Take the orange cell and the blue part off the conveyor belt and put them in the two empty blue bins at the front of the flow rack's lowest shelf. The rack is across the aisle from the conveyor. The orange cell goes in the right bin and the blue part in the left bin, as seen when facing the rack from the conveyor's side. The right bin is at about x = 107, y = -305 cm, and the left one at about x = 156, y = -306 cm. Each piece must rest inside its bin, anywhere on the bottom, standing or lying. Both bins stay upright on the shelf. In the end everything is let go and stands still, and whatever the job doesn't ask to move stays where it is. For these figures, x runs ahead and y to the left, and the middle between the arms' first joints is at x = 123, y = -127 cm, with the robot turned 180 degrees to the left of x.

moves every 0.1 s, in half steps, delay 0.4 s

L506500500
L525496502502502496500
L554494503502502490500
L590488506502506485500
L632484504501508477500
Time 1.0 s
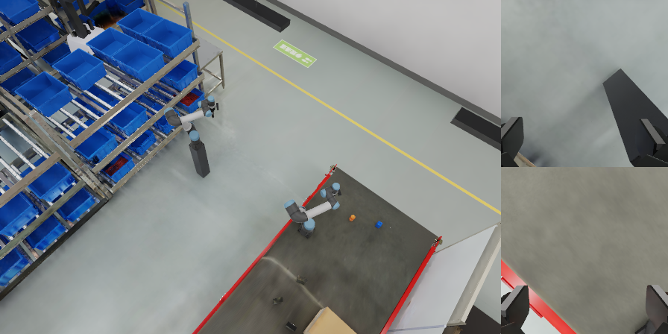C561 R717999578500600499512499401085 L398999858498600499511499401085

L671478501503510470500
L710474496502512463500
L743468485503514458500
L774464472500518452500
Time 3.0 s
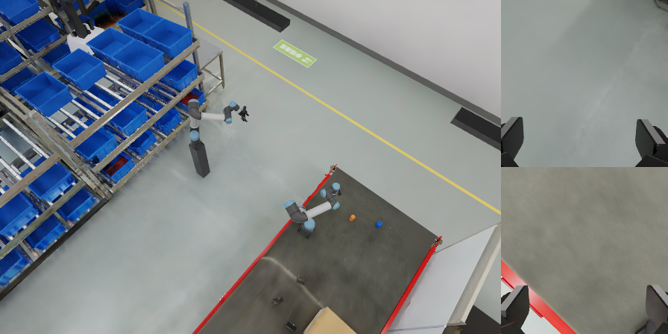C561 R717999578500600499512499401085 L511999828565575484479497402085

L625502321484528461500
L613508307483530459500
L596512303483530459500
L585518289481532458500
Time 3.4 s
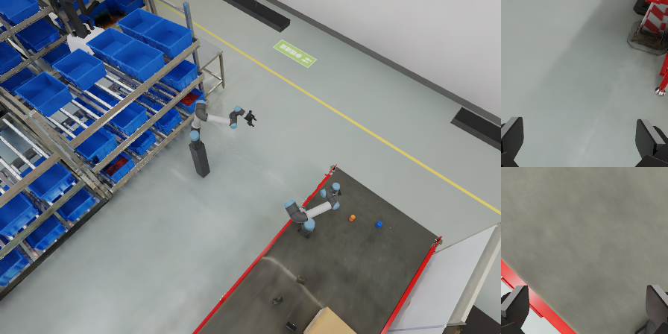C561 R717999578500600499512499401085 L534999804576558470466497406085

L572522282479534458500
L554528287480532459500
L538530301481530463500
L522532323482528468500
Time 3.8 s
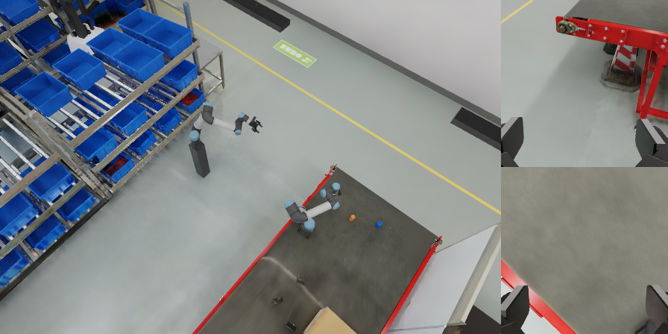C561 R717999578500600499512499401085 L546999784580544459456497410085

L511530349485524474500
L503528380489520478500
L500522415492514485500
L498518446495510491500
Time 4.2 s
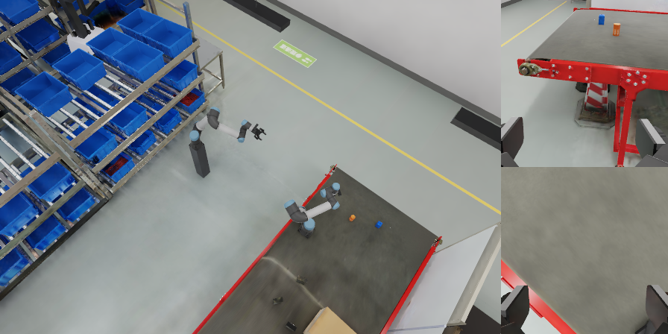C561 R717999578500600499512499401085 L552999759580526446444498417085

L498512467496506496500
L498510483
L499508490
L500508494
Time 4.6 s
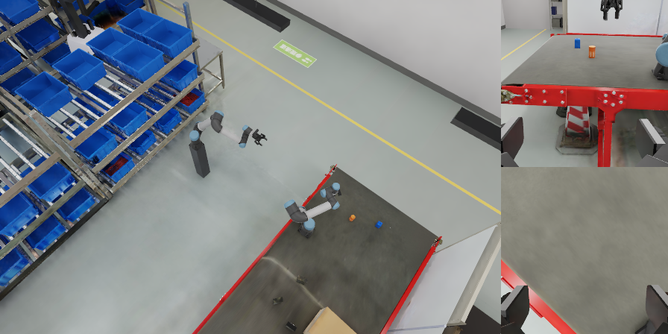C561 R717999578500600499512499401085 L553999746577517439438500422085

L500506497
L500506497
L500504497
hold
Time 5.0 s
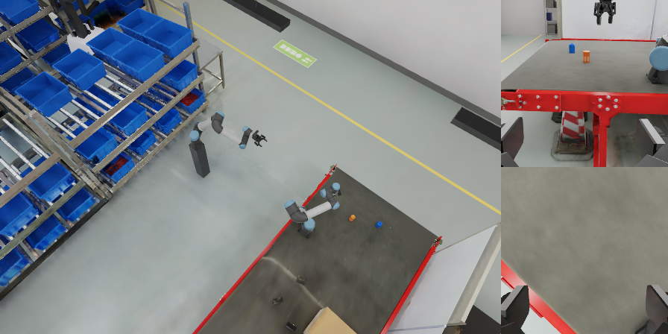C561 R717999578500600499512499401085 L553999744577515437437500423085

hold
hold
hold
R516504500
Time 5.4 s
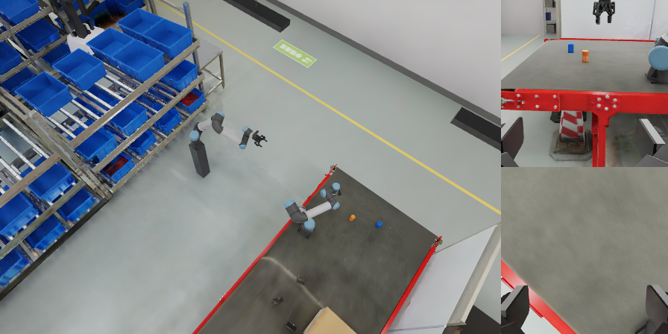C561 R717999578500600499512499401085 L553999744576515437436500423085

R557516498500504500500
R617536490500508500500
R687564476500514500500
R752594451501518499500
R713582454501516499500
R744608423501518499500
R680584435501514499500
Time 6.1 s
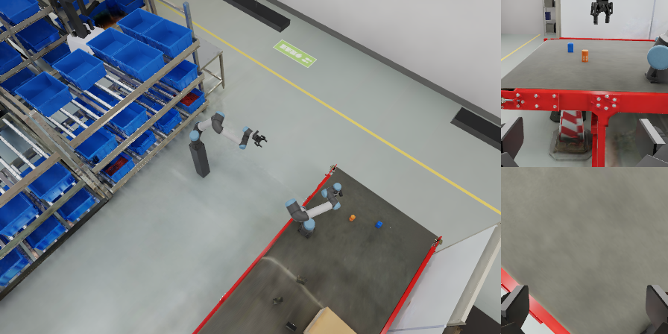C561 R729999577499600499510499400085 L553999744576515437436499423085

R709612401501516499500
R727640367501518499500
R684618385501516499500
R689640357501518499500
